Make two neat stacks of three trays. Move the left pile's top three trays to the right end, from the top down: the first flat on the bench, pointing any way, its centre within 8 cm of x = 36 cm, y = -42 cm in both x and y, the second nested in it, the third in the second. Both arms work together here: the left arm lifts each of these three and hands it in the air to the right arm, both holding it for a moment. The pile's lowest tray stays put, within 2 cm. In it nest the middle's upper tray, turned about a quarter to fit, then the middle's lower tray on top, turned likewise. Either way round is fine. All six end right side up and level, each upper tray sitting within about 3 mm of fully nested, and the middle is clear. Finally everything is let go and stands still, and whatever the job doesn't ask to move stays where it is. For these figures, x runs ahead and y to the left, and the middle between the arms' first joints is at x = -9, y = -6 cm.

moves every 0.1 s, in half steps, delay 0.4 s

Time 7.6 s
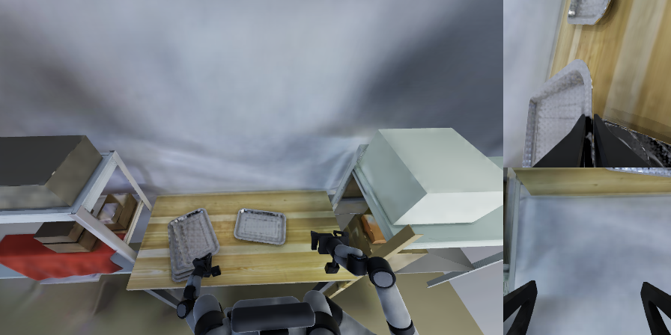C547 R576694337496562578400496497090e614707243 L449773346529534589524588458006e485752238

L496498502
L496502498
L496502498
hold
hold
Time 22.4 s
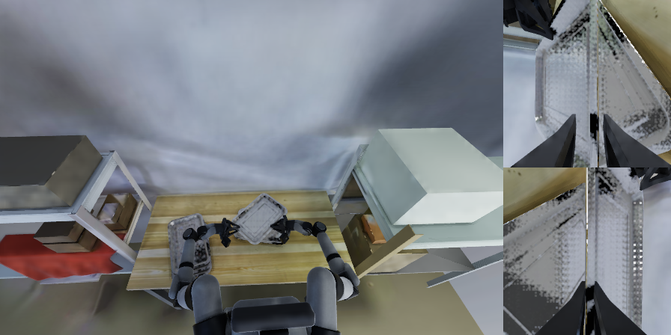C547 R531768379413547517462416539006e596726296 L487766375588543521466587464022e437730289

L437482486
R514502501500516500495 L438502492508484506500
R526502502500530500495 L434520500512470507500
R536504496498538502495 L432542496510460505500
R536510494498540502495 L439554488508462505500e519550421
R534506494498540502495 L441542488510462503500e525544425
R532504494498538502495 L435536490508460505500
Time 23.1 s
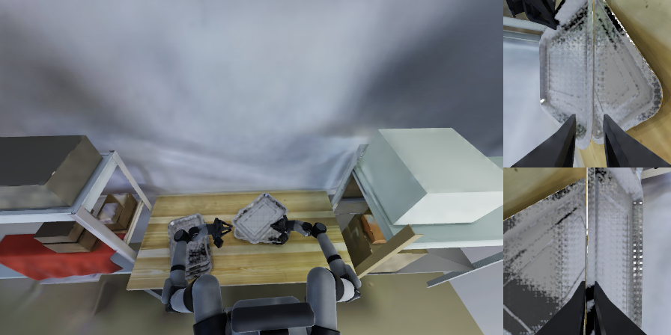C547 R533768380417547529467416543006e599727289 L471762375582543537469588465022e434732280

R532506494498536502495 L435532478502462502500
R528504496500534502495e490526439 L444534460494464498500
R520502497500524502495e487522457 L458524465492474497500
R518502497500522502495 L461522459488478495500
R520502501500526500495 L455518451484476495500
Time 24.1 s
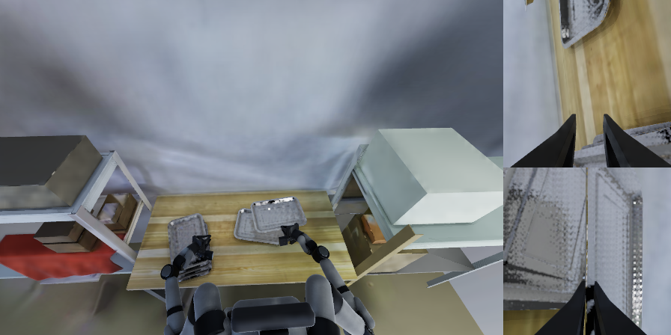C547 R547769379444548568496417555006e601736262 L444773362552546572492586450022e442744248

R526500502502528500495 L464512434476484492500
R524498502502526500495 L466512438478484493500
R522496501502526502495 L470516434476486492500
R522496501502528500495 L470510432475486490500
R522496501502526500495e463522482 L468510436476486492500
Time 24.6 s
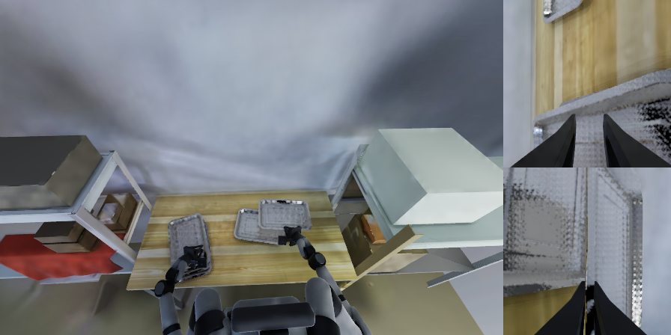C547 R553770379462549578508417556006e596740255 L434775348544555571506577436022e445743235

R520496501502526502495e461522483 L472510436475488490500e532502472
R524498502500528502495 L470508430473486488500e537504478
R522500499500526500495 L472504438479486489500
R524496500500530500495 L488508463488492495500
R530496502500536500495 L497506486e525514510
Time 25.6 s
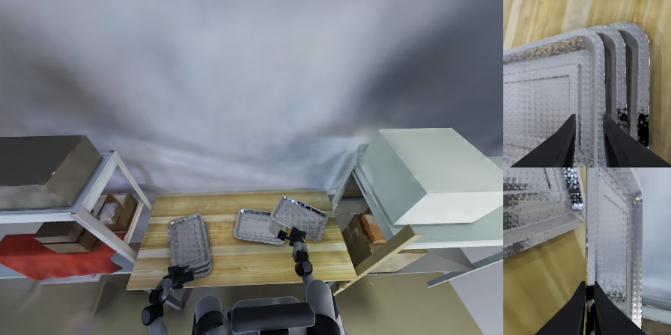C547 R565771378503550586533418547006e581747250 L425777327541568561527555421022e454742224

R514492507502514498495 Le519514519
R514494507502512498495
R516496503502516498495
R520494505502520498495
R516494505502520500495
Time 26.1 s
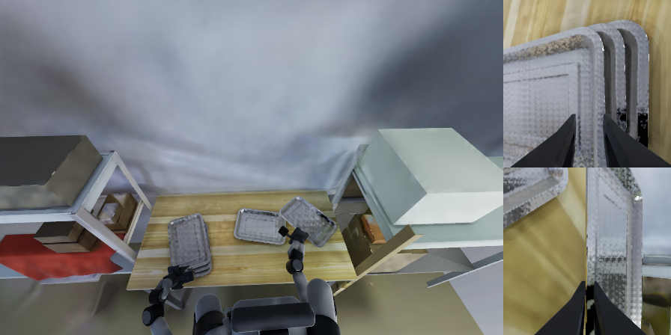C547 R571771378523551583543418538006e574750253 L424777327540569561526555421022e456744226

R514490507504514498495
R506490506504506498495
R504492504
R502494504
R502494504
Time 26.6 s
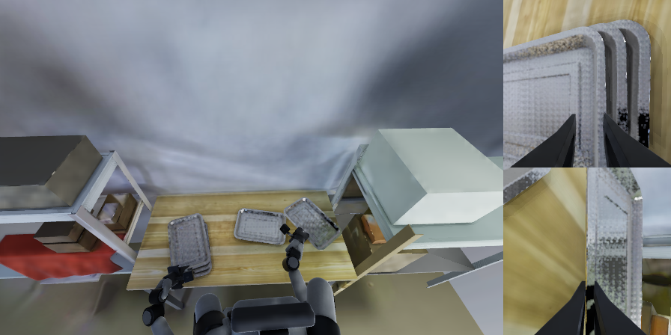C547 R575771378534551579548418532006e570751255 L424777327540569561526555421022e458745227

R502494506
R502494504
R502496502
hold
hold
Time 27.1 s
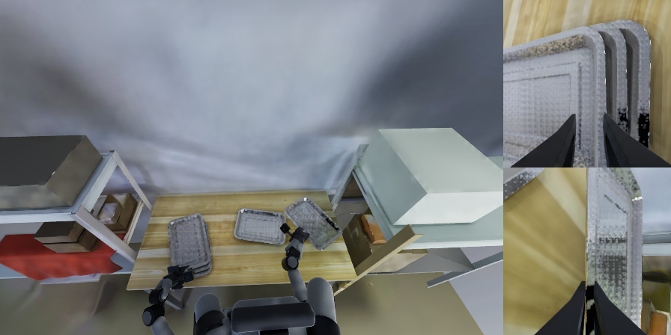C547 R575771378535550579547418531006e569752256 L424777327540569561526555421022e458745227

hold
R517522509498512502495 L506522506492500495500
R535546518496524502495 L513546513487500491500
R525538516496520502495 L513536513491500491500
R519534511500516502495 L507522510
R523538516502518502495 L499520510
R517552509498512504495 L497518516509494513500
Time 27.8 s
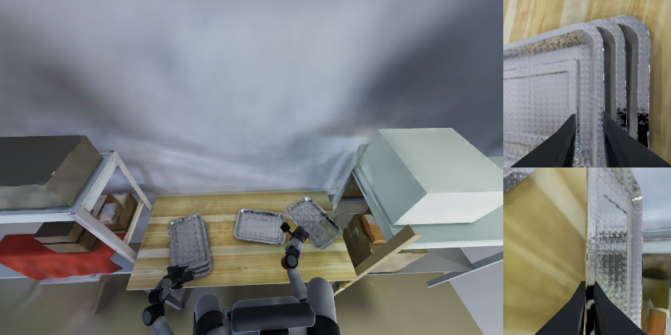C547 R578774380541550576549417528006e566752259 L425781328541570558527551419022e458746228

R504544502 L498508524521488523500
R498530502 L502500524524484526500e571520511
R502532498 L505502520525484524500e579520517
R502516498498500502517 L503500522527484524500
R506498498498500502517 L501498522527484524500
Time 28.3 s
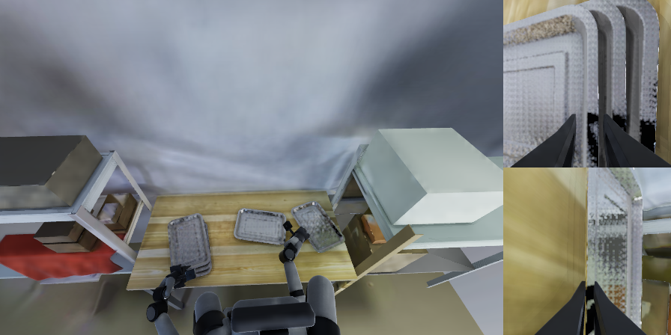C547 R582784383548551571552418523006e559753265 L423786332530571564526558423023e462748232

R492494494495500508514 L502500526527490516500
R479500487493500512500 L500506528529496510500e526510532
R467494484493494514500 L501504520518500503478e514508529
R463484482491488513500 L501496512508500499478
R481470483494484508500 L502494504502500498491
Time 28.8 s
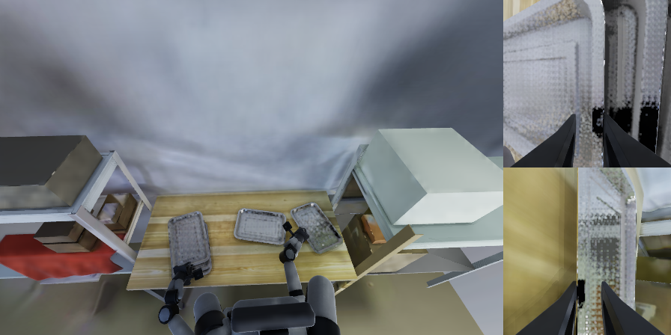C547 R582784382548552571555419522022e559753265 L422787336508560580520577440023e475751235

R491472485494482504500 L504494504502500500494
R497480488494482500500 L504494504502500500494
R495486490494484500500 L504496504502500498494e511504517
R497492490496488500500 L502496504e513504519
R501498490496492500500 L500496504
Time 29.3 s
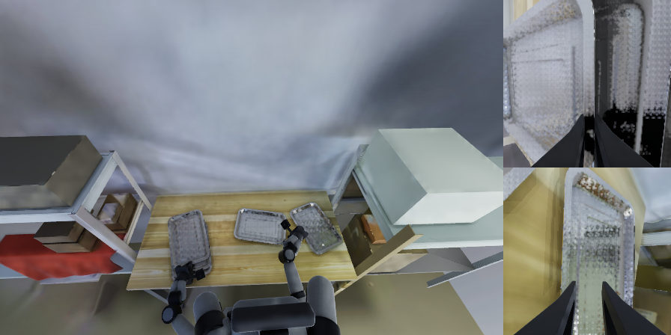C547 R576776381537556574558424529022e563753263 L422788338508556583519580444008e477752238

R499508490494496502500 L498492502512500505494
R499514492494498502500 L498486500523500510494
R499514492 L500488498524500508494
R499514492 L500490498524500508494e517502515
R498514494 L498488498528500508495e515502517
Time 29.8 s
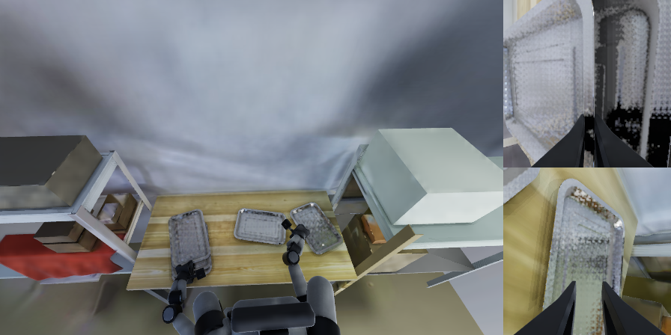C547 R576771381532556576555423534022e569752261 L422786339508551586518584448007e479752240

R500514494 L500488500524498506495
R500512494 L500490502512498503495
R498508494 L502490502
R498506496 L502490502
R500504498 L502492502
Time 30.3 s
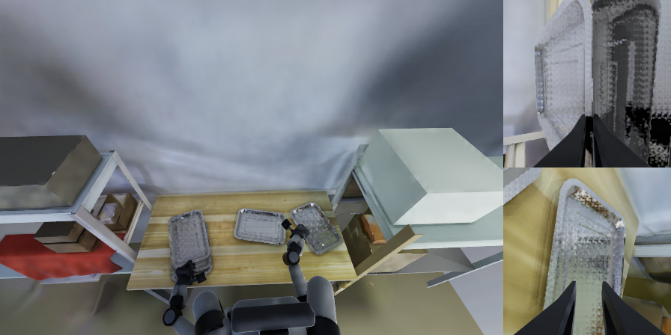C547 R575771381531557576555424535022e569752260 L422784338504536593512593464006e480752241

L502492502
L502492502
L502494502
L500494502
L500496502
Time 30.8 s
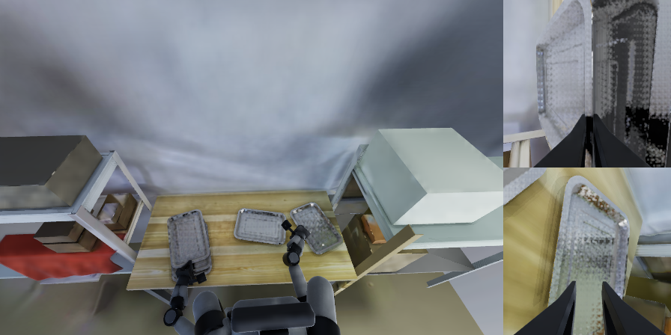C547 R575772380531557576554424535022e569752260 L422784338504535594512593465006e481752242

hold
hold
hold
R486496499502484500505 L499474514494508500495
R472492498504466500505 L498450524488512499495
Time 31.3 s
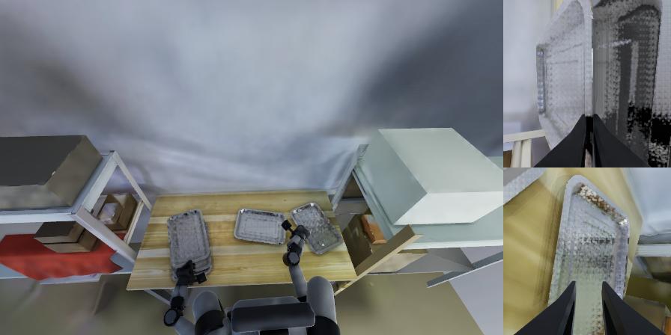C547 R576772380531558576555424535022e571751259 L422784338504534594512593466006e480752242

R466488494504460498500 L512450535490522499495
R466490494504460498500 L524466538496528500495
R464490494504458500500 L536492532496532500495
R468488494504460498500 L544500533498534498495
R464488494502460498500 L546500533500534496495
R462490494502460500500 L546500533500534498495
R466488494504460498500 L552502533500534500495
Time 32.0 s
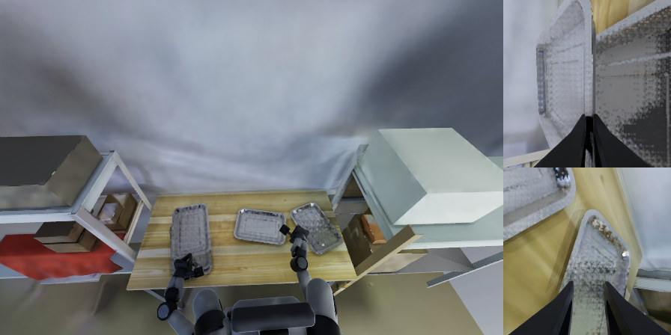C547 R567770379502555584539423550026e579748252 L427774346523537590506592460006e471752245

R464490494504458498500 L552502531500534500495
R466490494504458498500 L556500532498534500495
R468492494504460498500e527486512 L562496534498534500495
R470492496504462498500e525486518 L566494532498534502495
R470486500504464500500 L566492530498532504495e450482529
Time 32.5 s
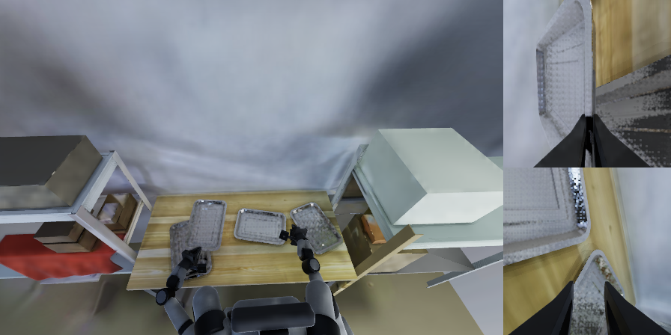C547 R559766378475552582521421557026e588744250 L438773354546535582497592462006e460751249

R484488503502476498500 L543496521498522504495e459484515
R484488503504476498500 L541498519498520502495
R476488498504470500500 L549498523496520504495
R482490501504476500500 L553498521496520504495
R482486503504476498500 L553496523498520506495
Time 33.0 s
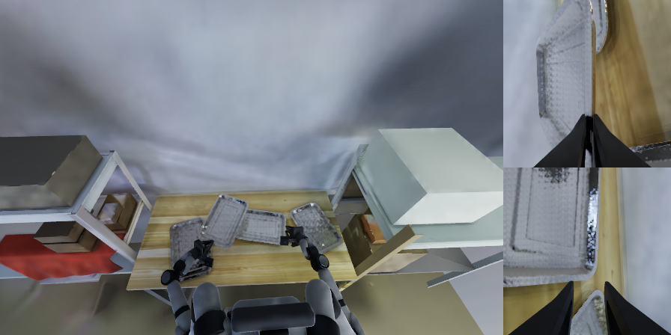C547 R552766376452551571503420560026e595740254 L455771361567535566486593465006e450748257

R476486500504470498500 L557498524496522506495e469480538
R480488501504474498500 L555500520496522506495e470478536
R480486503504474500500 L551496521496520506495
R474488498504470500500 L550494527496520506495
R480488501504474500500 L555496522496520506495
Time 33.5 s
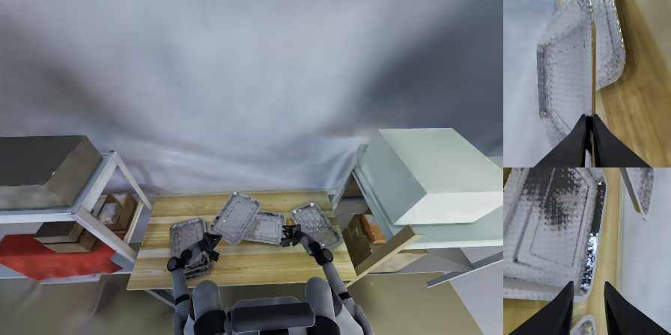C547 R546764375436550559489419557026e600737260 L467769367576537553478592467006e445745265

R484484503504478498500 L545496519498516506495
R484490501502480500500 L541500515498514506495
R486492501502482500500 L539502513496512506495e490480531
R490492503504486500500 L534502508496510504495e488482525
R490490503504490500500e495500518 L519502509498506502495
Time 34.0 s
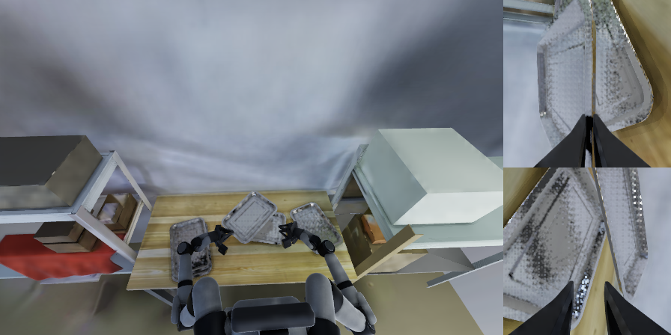C547 R541762374424548543476417551026e604732270 L480766373583540539471591470006e441740276

R490492503502492500500 L509504511498504502495
R492494501 L508506505
R488492501502490500500 L508502499
R482490499502484500500 L506504496
R482488503504480502500 L504506496e488492499
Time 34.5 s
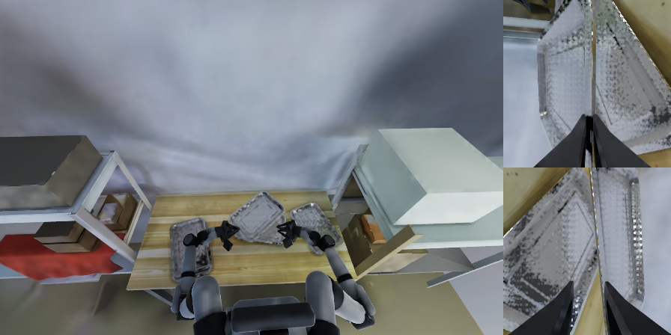C547 R539762373420548536471417547026e604730275 L486765375585542533466590471006e441738281

R482484505504480502500 L504506496e486492499
R486488505504486502500 L500508498
R490488505504494500500 L496506502
R494494504 L498504502
R494496502 L498504500
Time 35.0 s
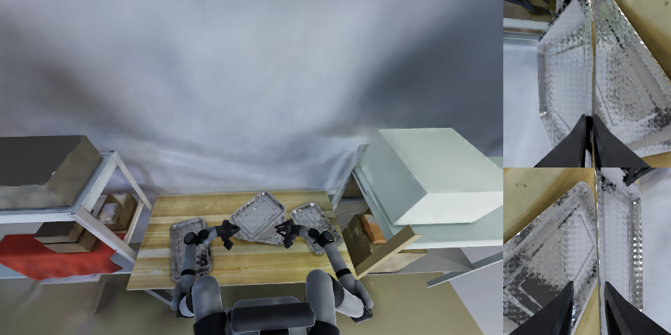C547 R536761372416548525464417542026e603729280 L489765374586541530467590472006e440737282

R496498502
R496498502
R496498502
R496498502
hold
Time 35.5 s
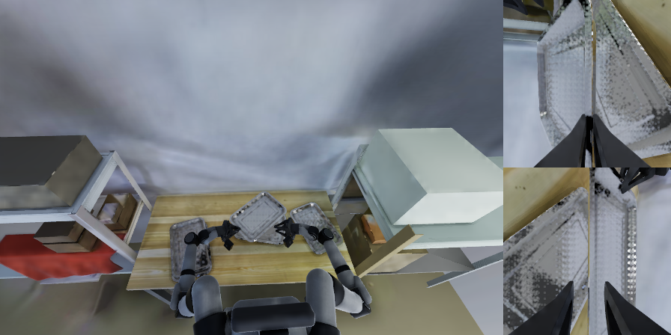C547 R536760373416548524464416541026e603728283 L488766375585542531466589471006e439736282

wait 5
R491510511500498502500
R483518521
R480520527500498504500
R482514523
R485508519
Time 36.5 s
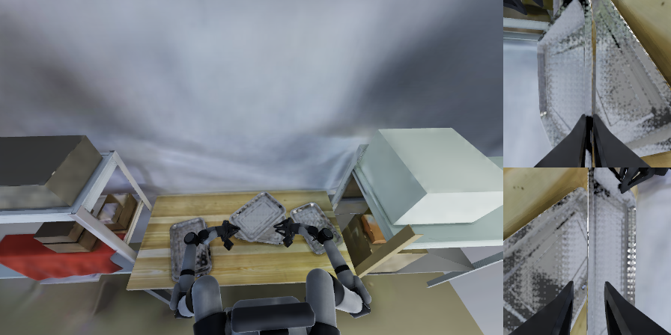C547 R534761373415548524464416540026e602729284 L488766375585542531466590471006e439736282

R491502509
R494504508502498502500
R495508510
R493510510
R491506509
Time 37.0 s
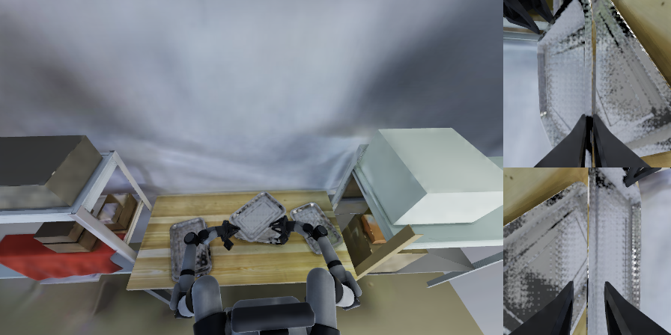C547 R530764378415547523464416540026e596731290 L488766375585542531466590471006e439736282

R493508510502498502500
R494506508
R498502504500500502474
R500498500500500502474
R502500500500500502487
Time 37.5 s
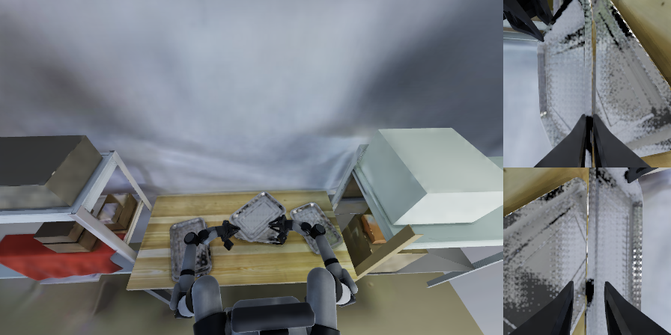C547 R529767381414547522464415539026e594731292 L488766375585542531466590471006e439736282

R500500498500500502495
R500500498500500502495
R500500498500500502495
hold
hold
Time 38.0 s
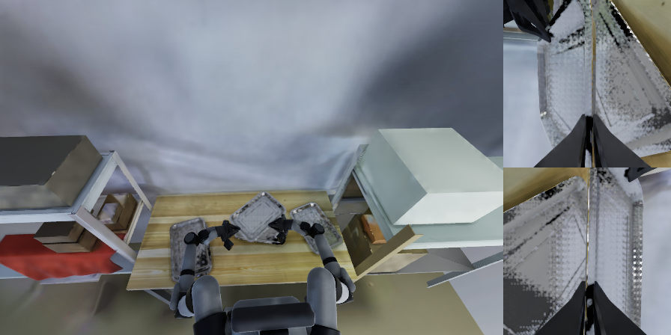C547 R528767381414546522464415538006e592731293 L488766375585542531466590471006e439736282

hold
hold
L498500500500500502518
L500500500500500502519
L500502500500500500515
L498506500
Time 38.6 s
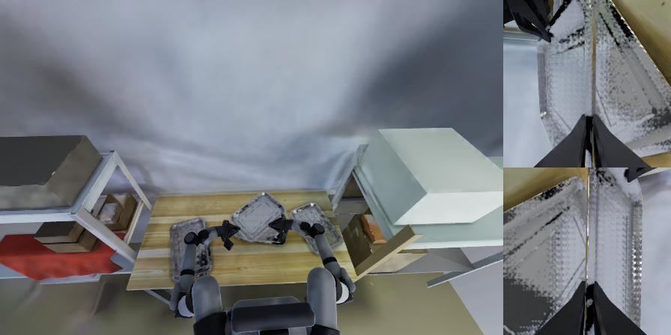C547 R528767381414546522465415538006e592731293 L488765375585542531466590471006e439736282

L498504500
hold
hold
L473490490500498502500
L445480482
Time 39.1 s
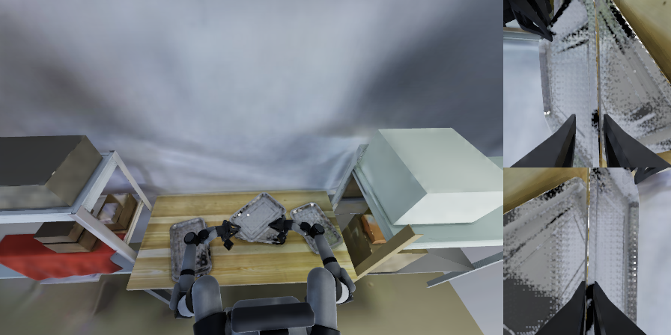C547 R528767381414546522465415538006e592731293 L488765375585542531466590471023e438735281

L441484478500496504500
R517496509496516502495 L441506486499480508500
R533492516492532503495 L449526487499468512500
R543490513492540505495 L447542485497462512500
R546496509492540503495 L447546485495462514500
R540496505492538505495 L447542489497462514500
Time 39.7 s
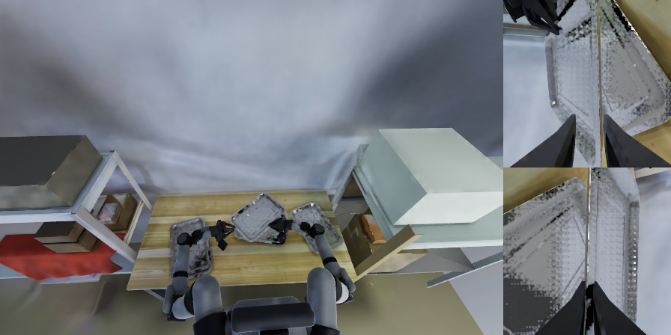C547 R528767382414545525467415540006e593732291 L479760373583542537467590472023e434735276

R538496504492538505495 L449538489499462514500
R538496504492538503495 L449536487497460510500
R536494502494538504495e478532442 L447534485497460508500
R534494502496538504495e471532446 L442536474494460506500
R530498500496536502495 L438534464492462503500
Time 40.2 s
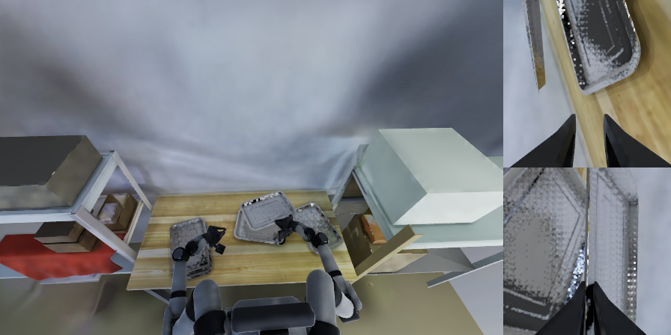C547 R540765386428545553491418556006e594738276 L464767372559550564469587461023e439742258

R520498499498524502495 L454528467492474501500e523506455
R520496499498520500495 L458526461488480497500
R522496501498524500495 L453520451486482493500
R524492502500526500495 L442522442485480491500
R514494501500516500495 L467522458488486493500
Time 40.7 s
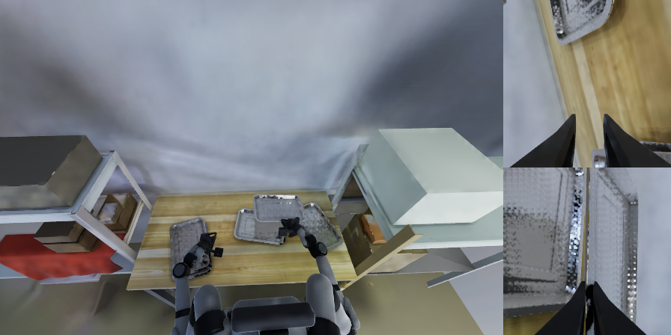C547 R548765387444546569508421560006e590743265 L452772368538553576479585452023e447747246

R516494501500516500495 L471516456489490491500
R520496499500522498495 L463510446485492487500
R522494499500526498495 L450516433481490485500
R512494499500516500495 L473518450487494489500
R512494497500516500495 L475516448487496489500
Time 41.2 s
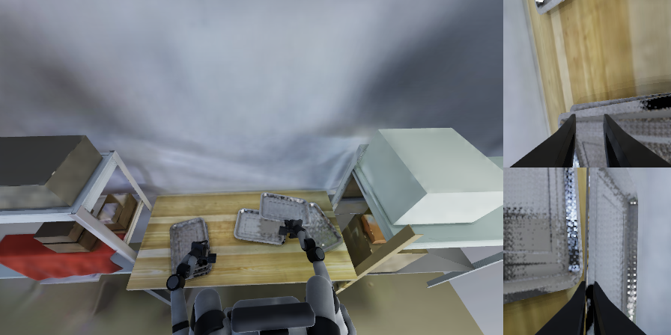C547 R553765387457549576518422560006e586746260 L442775358532556576491582443023e449746237

R518496497500522498495 L470512438485498483500e506494476
R520494495500526498495 L455514427481496483500e504490476
R512496497502518500495 L475514448485498487500
R516494497502518498495e471510490 L479510447487500485500
R520498495500522496495 L474506436485502481500
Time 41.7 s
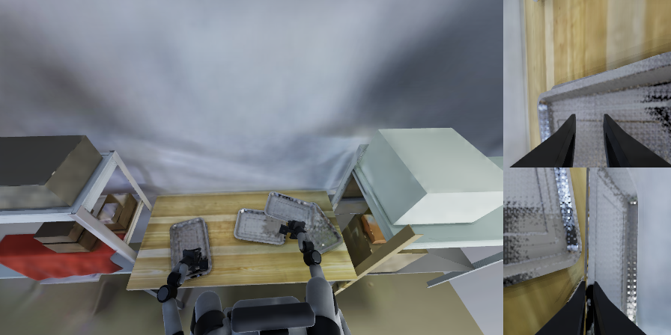C547 R558766386473551582529423557006e581748257 L432775346535560572505576435023e449744231

R522496493500526498495 L461512423481500481500e495488482
R512496497500516500495 L481512451487502489500e510502497
R516496495502518498495 L481506455489500487500
R520496493500522494495 L477502446487502481500
R518496493500522496495 L468504438485502483500
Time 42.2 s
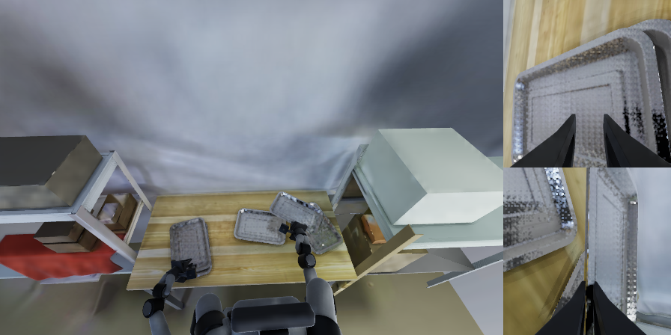C547 R563768384491553584539424552006e574750254 L424777331544563564518564425023e447741227

R514494495502516498495 L481508449487502487500e498496494
R521498491502522496495 L492506471494502496500e510506503
R525500488500526494495 L499502490
R523502489498526494495
R516500495500514496495
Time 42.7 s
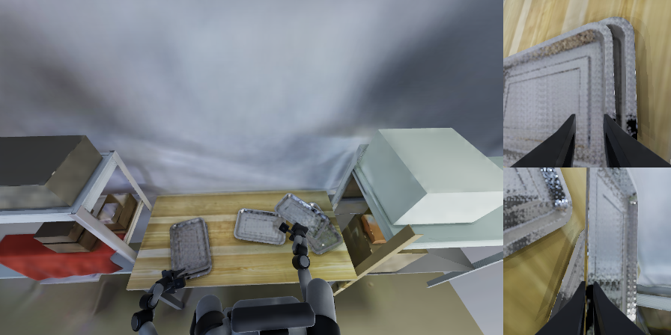C547 R567769383504554584545424547006e570752254 L419778321552562559525555420023e446739225

R510496499502510496495
R512494499502512496495
R514498495500516494495
R512498497502514494495
R514494497502514494495
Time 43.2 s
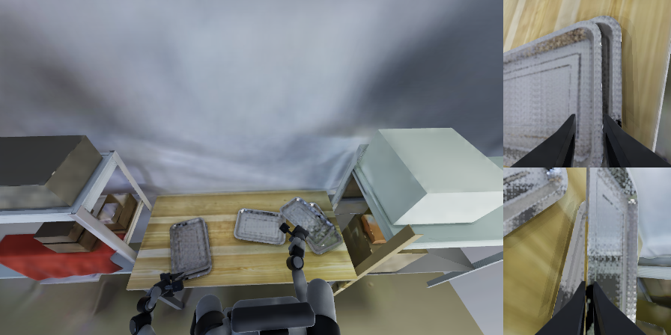C547 R571771380519555581549423541006e566752254 L419778320552561559525555420023e447740225

R516492497502514496495
R508492501502508498495
R504490504
R504488506
R504488506
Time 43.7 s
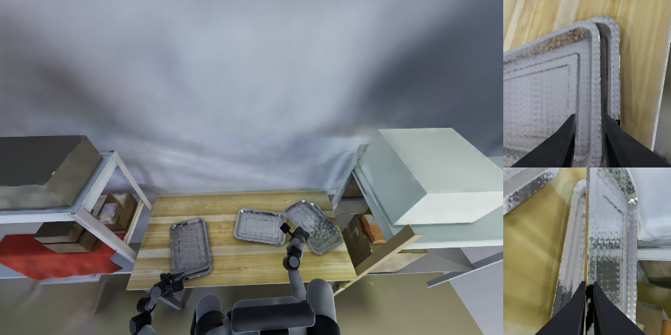C547 R574773377531556577552423535006e563753255 L419778319552562559525555420023e447740225

R504488506
R504488506
R502490504
R502496502
hold
hold
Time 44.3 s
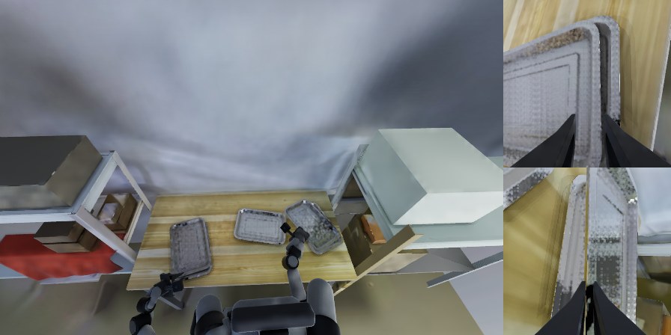C547 R575772378532555577552422534006e562753255 L419778319552562559525555420023e447740225

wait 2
R515512509500512496495 L511514511491494509500
R533526520500524494495 L525530522483486519500
R535536524500528494495 L527534524485484517500
R531536522502524494495 L519534519489486513500e553526511
R523534514502514496495 L509534513497488510500e551526517
R508536505 L505522516505490508500
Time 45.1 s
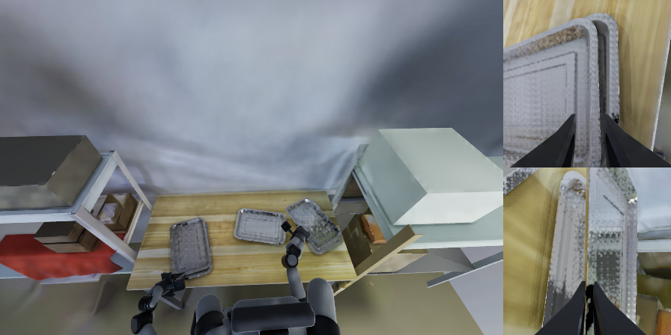C547 R578774380539554575553420530006e560753258 L421780322545569556523552418023e450741225

R498532500 L499510518513490517500
R498530498 L501504522519486523500
R504514498498502502517 L501504520523484523500e581522523
R506500498498500502517 L503506516521484523500e588522534
R492496494497500508515 L499504520521482521500
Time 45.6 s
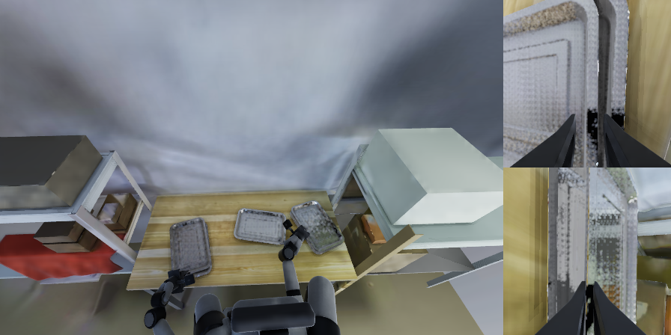C547 R582782383549551571553418523006e554753265 L422786325530574560525554420023e463746228

R479498489495500512500 L496496526525486522500
R469492482491494513500 L498504528525492516500
R461482479491488515500 L498510528525498510500e527510542
R481466483494484508500 L499506520516500503477e519510541
R491472485494482504500 L499498512508498501478
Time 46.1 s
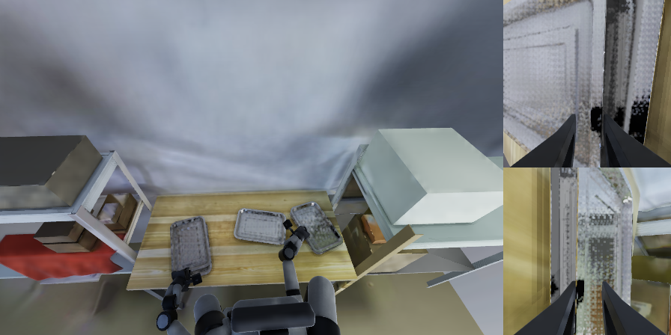C547 R581781383548553570555420522022e555753265 L420787329506567574521572434023e477750233

R497478488494482500500 L496496502502498502491
R495484490496484500500 L496500500500500502494
R497490490496488500500 L496500500500500500494
R497502490494494502500 L496498500500500500494e503502508
R499512492494496502500 Le505502508
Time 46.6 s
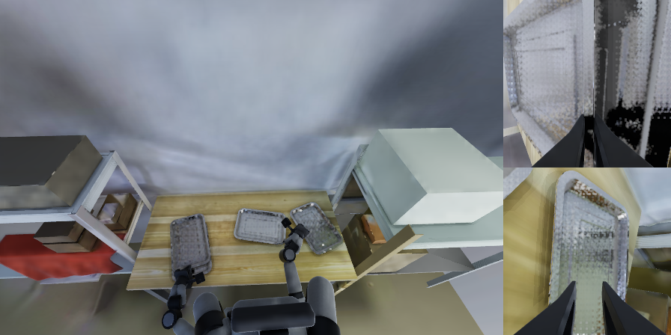C547 R576771382535557574557424531022e559753262 L421788333504558581519579442007e482752239

R499514492
R499512492 L502494500510500503494
R499512492e498500494 L502494500510500503494e499498488
R497514492 L502492500514500503494
R498512494 L500492496514500505494
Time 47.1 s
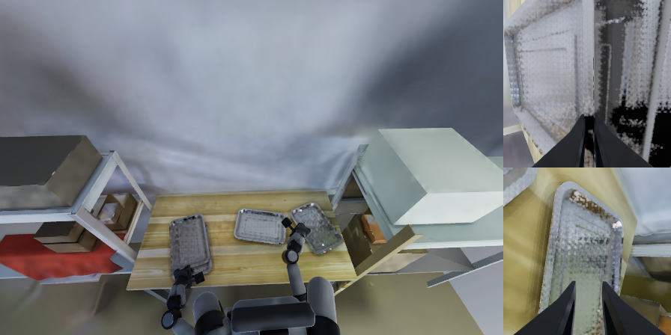C547 R576768382532557576555424534022e562753260 L420788333503558582518580443007e482752239

R500506498 L504488498520500505495
L504488496522500505495
L504490494520500505495
L504490498512500503495
L504494500
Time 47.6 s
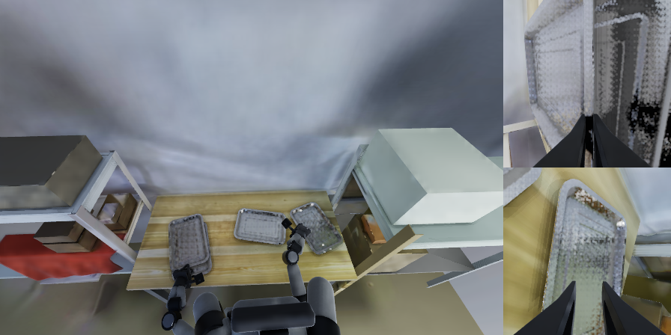C547 R575769381531558575556425536022e562753260 L420784334500547588514587454006e482752238

L502496502
L502496500
L502494500
L504494502
L504496502
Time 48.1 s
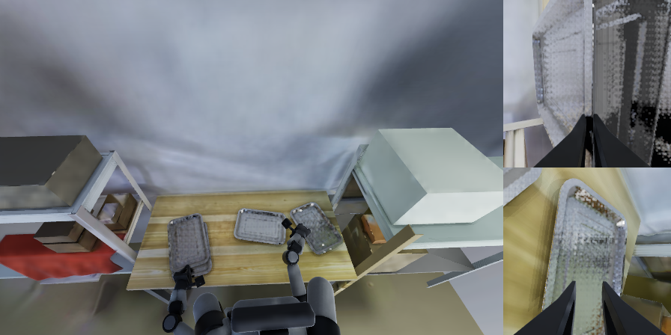C547 R575769381531559575555425536022e562753260 L420784333499541591513591460006e483751238

L502496502
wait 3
R490498499504484500500 L503482520498512500495
R482496501508470501500 L505466540496524500495
R480498495508464501500 L511464551496532502495
R478498497508462501500 L517472549498532500495
R476494496508462501500 L524486540498534498495
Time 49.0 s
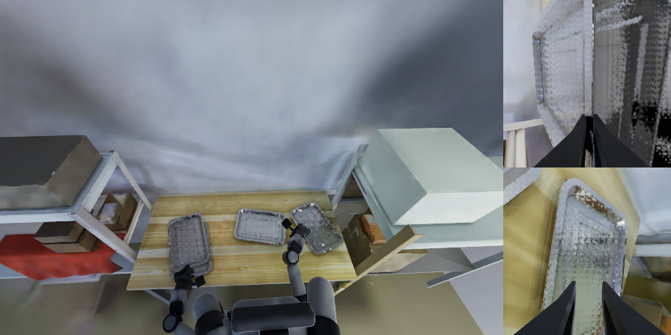C547 R574770381525558578553425539022e565753257 L421783334504541591512590459006e479751239

R476492496508462499500 L530490538498536498495
R472492496508462499500 L530486540500536498495
R474492496508462501500 L533486542500536498495
R470494496508460501500 L537486542500534500495
R472494496508462499500 L539486541500534500495
